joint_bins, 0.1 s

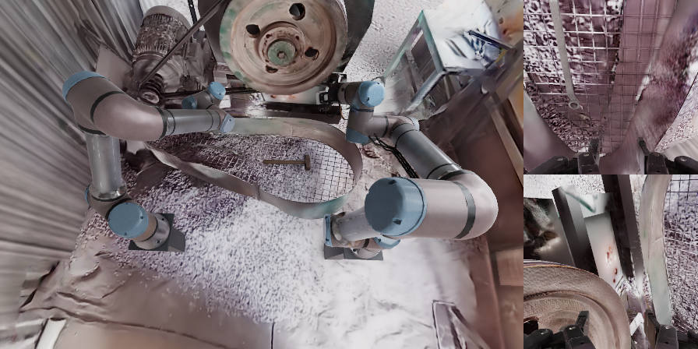R joints 89 -94 125 -163 -72 -75, 555 -246 775, 65 31 -70, -76 26 -59, 60. L joints 54 -60 104 -111 -71 -112, 528 343 495, -9 49 -87, -94 24 23, 42. Camera -179 -9 1555, 41 0 -91, 4 -100 2

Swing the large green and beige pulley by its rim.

129 133 125 103 128 140 174 130 119 132 132 129 130 122
